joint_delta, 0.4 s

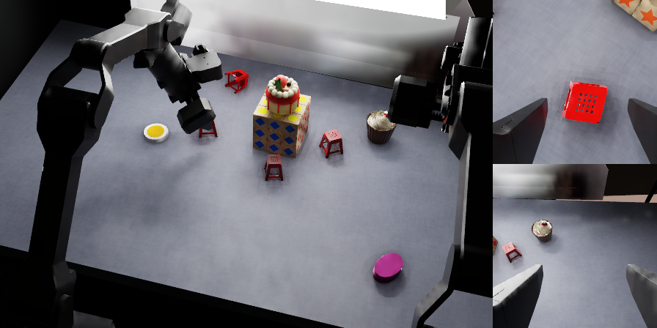R joints -1 69 73 -44 1 1, 351 -259 275, 77 -2 -63, -4 -100 -1, 61. L joints -2 132 111 -55 20 52, 503 169 47, 23 -36 -91, -84 -55 1, 60. Camera -351 -138 840, 67 17 -72, 25 -97 0

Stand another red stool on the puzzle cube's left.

L499507494514500499501
